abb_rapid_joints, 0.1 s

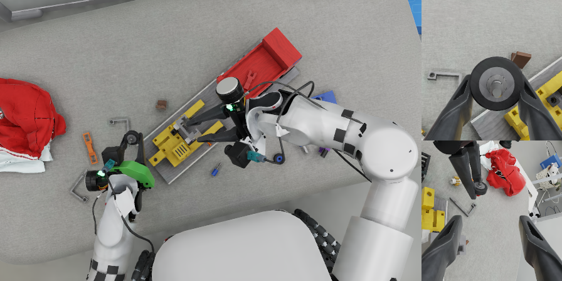R joints -94 -41 102 0 22 19 -24, 291 4 238, 2 91 -40, 65 30 70, 40. L joints -13 25 -22 -11 -34 16 28, 321 137 116, 86 -23 -45, -17 -97 18, 29. Camera 204 9 1023, 9 -3 -100, -22 -97 1
T_ROB_R: MoveAbsJ [-93.9,-41.4,102.0,-0.3,21.7,18.5,-24.3], vmax, fine, tool0;
T_ROB_R: g_MoveTo 40.0;
T_ROB_L: MoveAbsJ [-12.6,25.4,-21.8,-11.4,-34.2,15.5,27.7], vmax, fine, tool0;
T_ROB_L: g_MoveTo 29.1;

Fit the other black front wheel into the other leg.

T_ROB_R: g_MoveTo 41.1;
T_ROB_L: MoveAbsJ [-11.6,19.3,-29.5,-22.4,-30.3,19.1,19.3], vmax, fine, tool0;
T_ROB_L: g_MoveTo 0.0;
